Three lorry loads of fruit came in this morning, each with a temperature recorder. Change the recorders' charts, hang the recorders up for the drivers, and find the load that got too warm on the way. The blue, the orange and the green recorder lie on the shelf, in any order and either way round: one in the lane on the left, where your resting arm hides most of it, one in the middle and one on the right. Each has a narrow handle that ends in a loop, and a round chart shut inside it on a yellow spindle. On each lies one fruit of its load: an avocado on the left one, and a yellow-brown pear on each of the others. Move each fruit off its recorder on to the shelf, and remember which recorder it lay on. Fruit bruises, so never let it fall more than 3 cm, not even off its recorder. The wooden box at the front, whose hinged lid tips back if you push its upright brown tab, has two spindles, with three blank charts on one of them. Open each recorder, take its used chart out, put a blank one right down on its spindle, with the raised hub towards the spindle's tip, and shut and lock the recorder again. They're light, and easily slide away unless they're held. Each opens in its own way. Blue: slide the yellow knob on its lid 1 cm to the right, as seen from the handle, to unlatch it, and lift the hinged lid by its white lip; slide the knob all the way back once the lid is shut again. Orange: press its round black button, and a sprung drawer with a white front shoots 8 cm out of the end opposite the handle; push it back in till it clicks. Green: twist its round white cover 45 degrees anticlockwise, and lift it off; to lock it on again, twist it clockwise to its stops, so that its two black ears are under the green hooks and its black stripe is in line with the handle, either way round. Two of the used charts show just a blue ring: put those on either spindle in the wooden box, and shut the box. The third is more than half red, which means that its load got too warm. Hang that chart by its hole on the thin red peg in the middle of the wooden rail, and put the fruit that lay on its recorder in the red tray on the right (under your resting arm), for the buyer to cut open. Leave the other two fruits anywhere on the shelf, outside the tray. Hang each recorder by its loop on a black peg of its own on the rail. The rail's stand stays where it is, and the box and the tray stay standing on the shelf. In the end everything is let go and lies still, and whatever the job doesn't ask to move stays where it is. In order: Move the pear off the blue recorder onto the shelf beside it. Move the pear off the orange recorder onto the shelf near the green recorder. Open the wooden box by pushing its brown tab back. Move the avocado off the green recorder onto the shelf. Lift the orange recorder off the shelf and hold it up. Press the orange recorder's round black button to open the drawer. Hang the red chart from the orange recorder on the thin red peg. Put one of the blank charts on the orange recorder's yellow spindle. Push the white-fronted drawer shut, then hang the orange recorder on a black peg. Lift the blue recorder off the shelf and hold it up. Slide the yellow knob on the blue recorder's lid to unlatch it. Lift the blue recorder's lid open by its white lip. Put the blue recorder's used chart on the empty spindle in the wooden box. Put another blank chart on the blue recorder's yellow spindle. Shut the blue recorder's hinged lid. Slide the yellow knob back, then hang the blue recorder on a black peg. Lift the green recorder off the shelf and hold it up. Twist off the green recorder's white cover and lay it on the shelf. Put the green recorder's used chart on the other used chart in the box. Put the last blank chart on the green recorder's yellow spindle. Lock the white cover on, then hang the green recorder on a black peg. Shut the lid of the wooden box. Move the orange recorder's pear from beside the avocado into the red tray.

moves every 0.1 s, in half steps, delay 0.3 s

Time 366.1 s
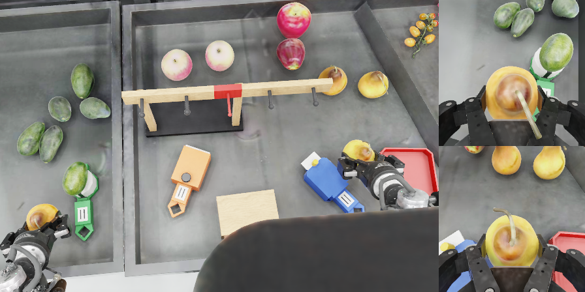C571 R584748336492575565600504508070e597664240 L399740293479580557407501464068e419655204

R497504512500514500500 L460520501504484500500
R497508510500510500500 L472520504504488500500
R501514510502510500500 L474526504504488500500
R499514510502508500500 L476526502504490500500
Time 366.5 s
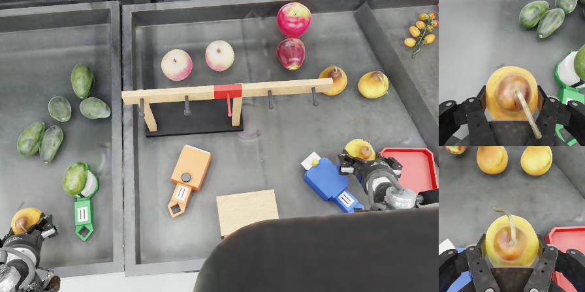C571 R586750337501576565600502496070e592665242 L388746291470578555412500452068e421658208

R499510508500506500500 L482520505504492500500
R499504508502506500500e501494518 L486516503502494500500
R499506508e503494518 L494514506
R505506508 L498514506
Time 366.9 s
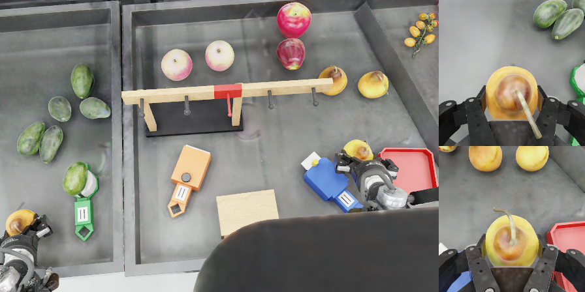C571 R587754337505576564600501491070e590665245 L383751291466577555416501446068e422660211

R504508506 L500514504
R496508506 L502514504
R494506506 L502510504
R495504508 L504508504
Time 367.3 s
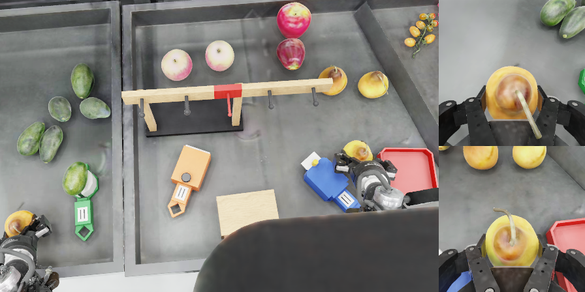C571 R587756338507576565599501489070e589665248 L381754291465576554417501445068e423661214

R496504506 L502508504
R496500506 L502506502
R496498506 L502502504
R496498504 L504500504
